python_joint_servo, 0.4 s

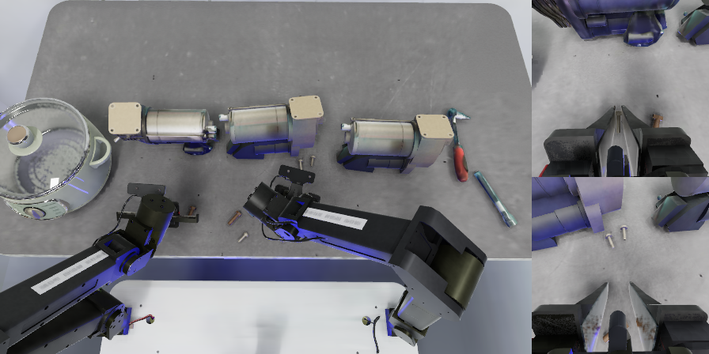R joints 56 102 55 -28 38 66, 275 -89 37, 58 -20 -79, -28 -96 3, 28. L joints -30 67 17 -2 -22 -20, 254 217 36, 66 0 -75, -5 -100 -5, 10. Camera 9 -13 861, 35 0 -94, 0 -100 0
right.servo_j([0.972, 1.789, 0.952, -0.496, 0.656, 1.157])
right.gripper.move(0.028)
left.servo_j([-0.529, 1.168, 0.300, -0.029, -0.379, -0.355])
left.gripper.move(0.010)

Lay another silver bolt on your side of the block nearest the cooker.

right.servo_j([1.146, 1.817, 0.997, -0.691, 0.724, 1.472])
left.servo_j([-0.343, 1.340, 0.386, 0.129, -0.470, -0.427])
left.gripper.move(0.000)
